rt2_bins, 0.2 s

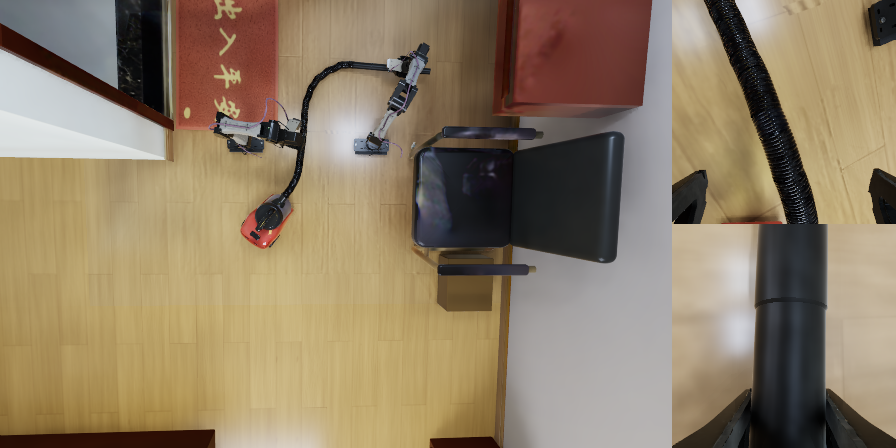R 404 -466 87, 24 38 -89, 97 -5 25, 34. L -31 59 300, 6 -36 -93, -32 -89 32, 86. Camera -316 -47 1911, -7 -6 -100, 1 -100 6

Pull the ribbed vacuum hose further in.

0 134 116 125 130 128 123 255 103 133 128 126 141 119 14
